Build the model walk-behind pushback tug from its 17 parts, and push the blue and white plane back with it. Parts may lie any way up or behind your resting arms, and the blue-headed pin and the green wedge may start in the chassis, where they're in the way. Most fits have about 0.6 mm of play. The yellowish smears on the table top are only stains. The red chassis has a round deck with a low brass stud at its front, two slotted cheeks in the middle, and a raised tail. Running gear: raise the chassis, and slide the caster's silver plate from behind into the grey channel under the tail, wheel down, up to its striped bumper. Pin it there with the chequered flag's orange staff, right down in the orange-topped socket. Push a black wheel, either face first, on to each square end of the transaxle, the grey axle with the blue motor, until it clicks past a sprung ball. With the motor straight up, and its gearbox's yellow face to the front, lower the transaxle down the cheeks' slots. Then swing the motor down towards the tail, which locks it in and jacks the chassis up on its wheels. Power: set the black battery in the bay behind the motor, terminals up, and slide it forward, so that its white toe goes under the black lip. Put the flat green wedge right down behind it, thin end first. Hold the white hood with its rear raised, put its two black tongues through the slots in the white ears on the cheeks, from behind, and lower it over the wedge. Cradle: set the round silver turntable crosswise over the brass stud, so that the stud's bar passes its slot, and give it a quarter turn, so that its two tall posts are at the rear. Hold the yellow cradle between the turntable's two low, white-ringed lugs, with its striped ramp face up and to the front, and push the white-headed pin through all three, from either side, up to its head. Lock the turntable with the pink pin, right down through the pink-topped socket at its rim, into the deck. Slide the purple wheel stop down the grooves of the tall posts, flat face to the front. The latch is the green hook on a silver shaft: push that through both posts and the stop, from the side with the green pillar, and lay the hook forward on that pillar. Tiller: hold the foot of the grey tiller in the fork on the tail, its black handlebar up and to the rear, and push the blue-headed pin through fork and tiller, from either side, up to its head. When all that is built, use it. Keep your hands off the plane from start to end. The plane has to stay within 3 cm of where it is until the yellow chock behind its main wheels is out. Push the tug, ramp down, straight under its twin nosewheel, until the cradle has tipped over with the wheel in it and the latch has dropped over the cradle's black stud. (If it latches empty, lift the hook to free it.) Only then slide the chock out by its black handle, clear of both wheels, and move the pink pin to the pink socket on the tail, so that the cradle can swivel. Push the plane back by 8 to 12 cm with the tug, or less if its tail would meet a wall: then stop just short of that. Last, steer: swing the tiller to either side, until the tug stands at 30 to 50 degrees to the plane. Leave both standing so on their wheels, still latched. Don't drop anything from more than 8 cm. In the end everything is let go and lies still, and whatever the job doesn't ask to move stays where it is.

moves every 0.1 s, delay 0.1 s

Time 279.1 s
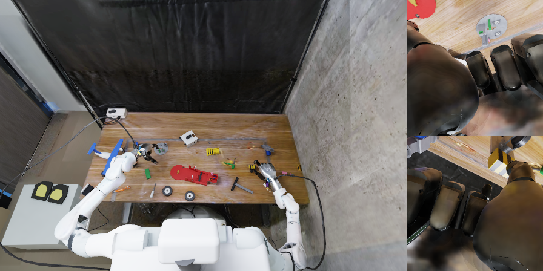C556 R591821401472576559500561421036e602770266 L431797404533594496484510598095e368744289

R526457476498508504500
R529455476498511505500
R528454476497512506500
R525458477497514508500
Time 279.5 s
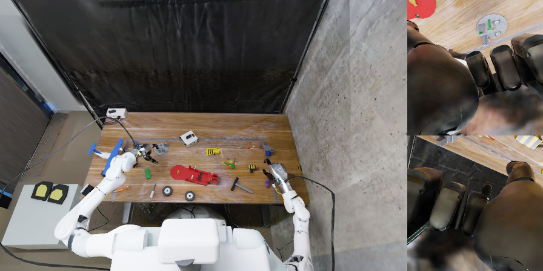C556 R602803394474576560486559420036e603765252 L431797404533594496484510598095e368744289

R522460479497516508500
R516468482497517509500
R511471485498517509500
R506478489498516510500
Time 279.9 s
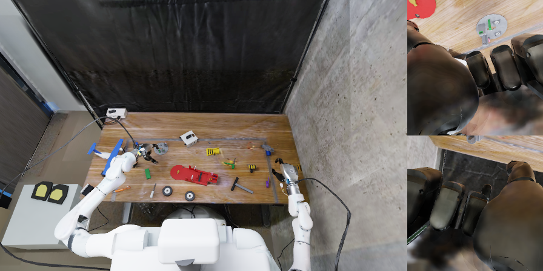C556 R612788387480576562460552424036e597765239 L431797404533594496484510598095e368744289

R503480491498516510500
R499486494498516510500
R495489497499516510500
R490495500499516510500
